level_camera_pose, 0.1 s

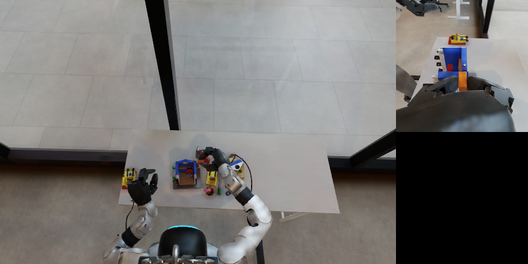R 30 949 340, -86 50 -3, -4 0 100, 10, tips -19 81 126, -19 97 121, -51 43 53. L -156 892 273, 44 30 84, -34 -82 47, 15, tips 19 70 124, 14 86 122, 47 33 51. Camera 1110, 1 89 45, 100 -2 0
R508737335414550497496500600010t500500500i500500500m500500500 L461723318544530584466418547015t500500500i500500500m500500500

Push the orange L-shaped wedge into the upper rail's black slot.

R507738335414550495496502600000 L461723318544530585466418547021t500501500i500499500
